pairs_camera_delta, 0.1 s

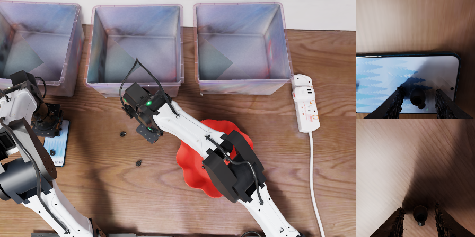R -78 39 942, -11 27 96, 62 -73 28, 30. L -389 34 935, -2 36 93, 7 -93 36, 32. Camera 914, 1 -35 -94

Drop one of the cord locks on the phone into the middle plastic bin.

R: position x=+1 y=-2 z=-4 rotation rx=+0.2 ry=-0.1 rz=+0.0 grip=-30 | L: position x=+1 y=-1 z=-3 rotation rx=+0.5 ry=+0.0 rz=+0.5 grip=-32
